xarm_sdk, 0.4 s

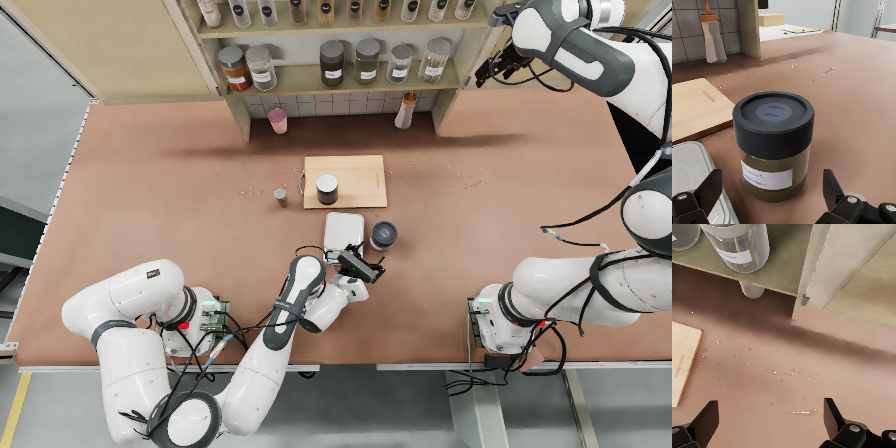R 596 -429 411, 18 6 -98, 32 -95 0, 84. L 182 -98 82, 71 -59 -39, -64 -77 0, 84. Camera -92 24 1048, 36 1 -93, -1 -100 -1
right.set_servo_cartesian([595.5, -429.2, 410.8, -180.0, -11.0, 18.7])
right.set_gripper_position(846)
left.set_servo_cartesian([182.2, -97.7, 82.3, 179.8, -66.9, -39.3])
left.set_gripper_position(847)

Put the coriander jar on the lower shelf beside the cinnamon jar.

right.set_servo_cartesian([595.5, -429.2, 410.8, -180.0, -11.1, 18.8])
right.set_gripper_position(850)
left.set_servo_cartesian([235.6, -144.0, 48.8, 180.3, -68.6, -40.9])
left.set_gripper_position(850)
